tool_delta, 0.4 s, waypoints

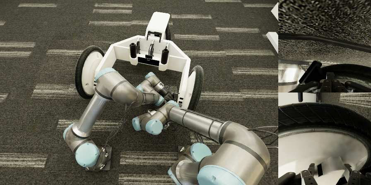R 261 860 389, 88 20 44, -18 98 -9, 60. L 290 1009 473, 66 32 -67, 71 1 70, 0. Camera 1076, 1 86 50, 100 -1 0

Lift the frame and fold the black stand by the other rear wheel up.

R497497499500499501461 L477475508514500505501
